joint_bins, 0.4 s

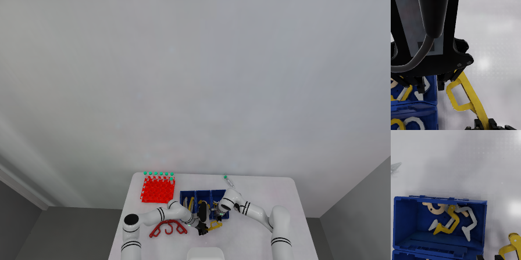R joints 66 94 -133 -73 65 75 145, 392 -73 111, 16 11 -98, -98 -8 -17, 19. L joints -64 -94 -31 -69 -97 48 226, 324 -13 76, -3 -45 -89, -100 7 -1, 12. Camera -58 28 1317, 68 1 -73, -1 -100 -2

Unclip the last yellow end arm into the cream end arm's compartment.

130 129 131 151 151 131 80 81 122 120 127 138 127 129 128 0
